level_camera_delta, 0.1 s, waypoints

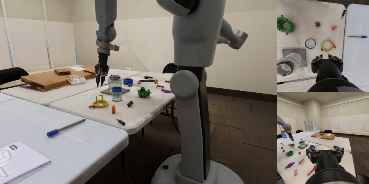R 320 55 1621, -96 28 2, 3 3 100, 102. L -227 262 1015, -17 98 -9, -51 -16 -84, 31. Camera 371, 0 29 96, 100 0 0

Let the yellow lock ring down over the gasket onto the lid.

L500507483503479502501
